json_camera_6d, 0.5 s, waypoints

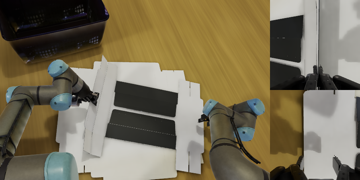R 381 178 1176, -49 34 80, -86 -33 -39, 62. L -207 64 1088, 31 48 82, -94 3 34, 3. Camera 1114, 16 -44 -88
{"right": {"position": [0.381, 0.178, 1.176], "rotation": [-0.137, 0.879, -0.458, -0.860, -0.335, -0.386], "gripper": 0.062}, "left": {"position": [-0.207, 0.064, 1.088], "rotation": [-0.137, 0.875, -0.464, -0.940, 0.033, 0.339], "gripper": 0.003}}

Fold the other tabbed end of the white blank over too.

{"right": {"position": [0.378, 0.182, 1.182], "rotation": [-0.136, 0.877, -0.461, -0.860, -0.335, -0.385], "gripper": 0.062}, "left": {"position": [-0.208, 0.063, 1.088], "rotation": [-0.137, 0.876, -0.462, -0.939, 0.033, 0.341], "gripper": 0.000}}
